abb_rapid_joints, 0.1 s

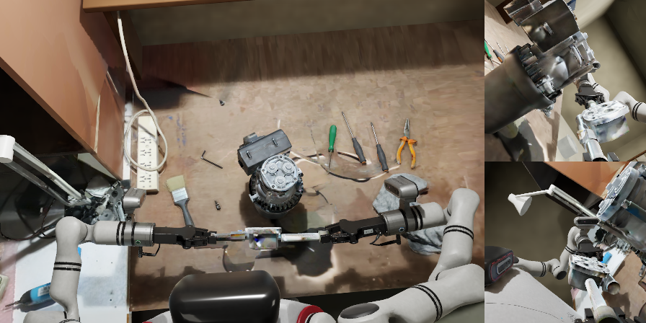R joints 16 73 -101 -40 -36 -123 122, 203 -229 214, -10 99 -5, 54 1 -84, 27. L joints -12 -97 93 82 57 90 -148, 226 39 187, -11 -99 -10, -54 -3 84, 22. Camera 63 -39 1130, 35 -1 -94, -8 -100 -2
T_ROB_R: MoveAbsJ [16.0,72.8,-100.8,-39.8,-35.7,-123.0,122.2], vmax, fine, tool0;
T_ROB_R: g_MoveTo 26.8;
T_ROB_L: MoveAbsJ [-11.8,-97.2,92.8,82.4,57.0,89.7,-147.8], vmax, fine, tool0;
T_ROB_L: g_MoveTo 21.7;

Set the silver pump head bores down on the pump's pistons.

T_ROB_R: MoveAbsJ [15.4,71.1,-100.6,-41.3,-30.5,-122.5,133.7], vmax, fine, tool0;
T_ROB_R: g_MoveTo 0.0;
T_ROB_L: MoveAbsJ [-13.2,-95.8,92.7,84.0,53.6,87.8,-158.3], vmax, fine, tool0;
T_ROB_L: g_MoveTo 0.0;
